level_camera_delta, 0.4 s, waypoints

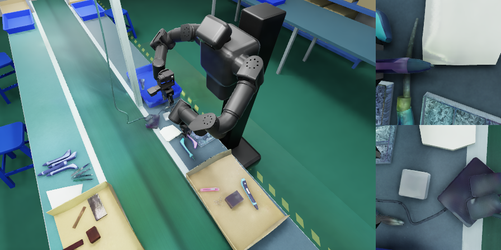R -125 983 999, 0 100 1, -59 0 81, 67. L 5 1080 800, 0 100 0, 71 0 70, 26. Camera 1125, 1 78 63, 100 -1 0

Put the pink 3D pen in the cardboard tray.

R500500500500500500499 L503521501500500500480
